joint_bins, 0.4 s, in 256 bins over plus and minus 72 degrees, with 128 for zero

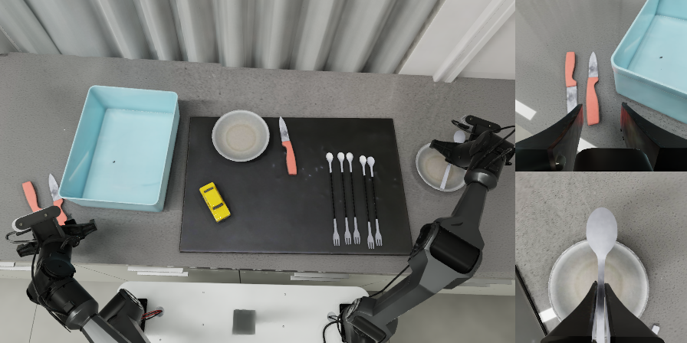R joints -33 114 -101 3 62 -7, 408 -538 69, 32 -16 -93, -42 -91 1, 7. L joints 50 43 -33 -28 41 42, 185 426 101, 63 38 -68, 44 -89 -9, 39. Camera 0 -1 921, 38 -2 -93, 3 -100 3

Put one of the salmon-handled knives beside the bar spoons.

128 128 128 128 128 128 0 129 130 128 127 127 130 101
